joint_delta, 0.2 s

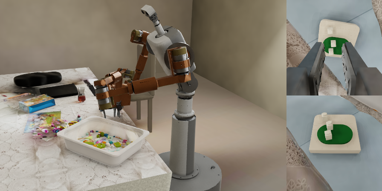R joints 135 -84 -98 -97 61 80 -59, 496 -32 57, -1 82 -57, 100 1 1, 84. L joints -19 79 5 -114 -68 81 138, 480 48 100, 8 -9 -99, 98 18 6, 13. Base. Camera 725 1808 871, -22 -91 -34, -97 23 0

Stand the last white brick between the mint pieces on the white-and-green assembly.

done
